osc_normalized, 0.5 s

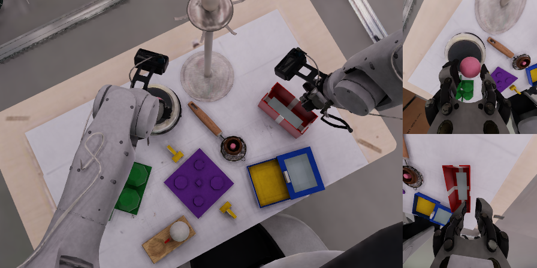R 340 -327 110, 24 9 -97, 34 -94 0, 20. L 484 11 125, 21 -20 -96, -69 -73 0, 46. Camera 230 20 1024, 16 -8 -98, -46 -89 0

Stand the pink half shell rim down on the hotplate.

[0.000, 0.000, 0.000, 0.000, 0.000, 0.000, 0.67, 0.064, 0.013, -0.194, -0.002, -0.003, 0.073, 0.33]
